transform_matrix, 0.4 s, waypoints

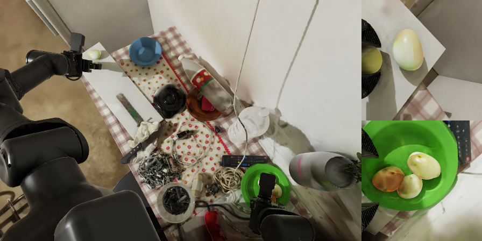R 437 -232 101, 41 -18 -90, 59 -70 41, 67. L 165 739 28, 33 34 -88, 71 -70 0, 37. Camera 194 23 1063, 15 22 -96, 82 -57 0
right matrix: 0.700 0.586 0.408 0.437 0.691 -0.700 -0.179 -0.232 0.181 0.407 -0.895 0.101; gripper: 0.067
left matrix: 0.620 0.713 0.328 0.165 0.629 -0.701 0.335 0.739 0.469 -0.002 -0.883 0.028; gripper: 0.037

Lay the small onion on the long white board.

right matrix: 0.682 0.623 0.382 0.447 0.715 -0.677 -0.172 -0.234 0.151 0.391 -0.908 0.085; gripper: 0.066
left matrix: 0.621 0.712 0.328 0.165 0.626 -0.702 0.338 0.739 0.471 -0.004 -0.882 0.028; gripper: 0.059
